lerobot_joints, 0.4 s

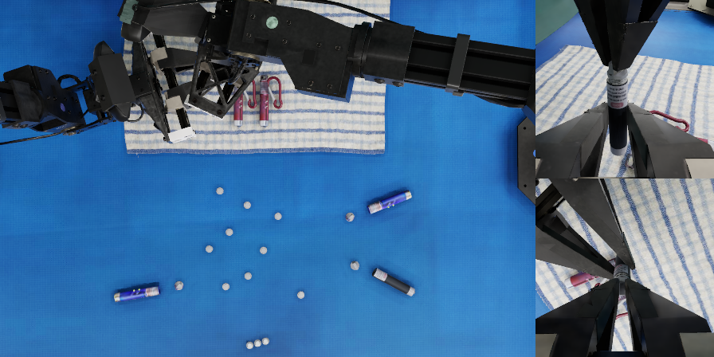R joints -13 25 -12 -2 65 12, 125 30 115, 8 18 -98, 91 -42 0, 3. L joints 16 30 52 0 -81 0, 123 34 71, 27 -96 -3, -96 -27 0, 10. Camera -20 -14 860, 0 -1 -100, -2 -100 1
{"right_j1.pos": -12.8, "right_j2.pos": 25.4, "right_j3.pos": -11.6, "right_j4.pos": -2.3, "right_j5.pos": 65.2, "right_j6.pos": 12.1, "right_grip.pos": 5, "left_j1.pos": 15.5, "left_j2.pos": 30.3, "left_j3.pos": 52.2, "left_j4.pos": -0.1, "left_j5.pos": -81.2, "left_j6.pos": -0.5, "left_grip.pos": 17}

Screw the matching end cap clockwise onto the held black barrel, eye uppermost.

{"right_j1.pos": -11.3, "right_j2.pos": 26.5, "right_j3.pos": -12.3, "right_j4.pos": -6.0, "right_j5.pos": 67.2, "right_j6.pos": 34.2, "right_grip.pos": 0, "left_j1.pos": 15.4, "left_j2.pos": 30.3, "left_j3.pos": 52.1, "left_j4.pos": 0.7, "left_j5.pos": -81.6, "left_j6.pos": -0.5, "left_grip.pos": 0}
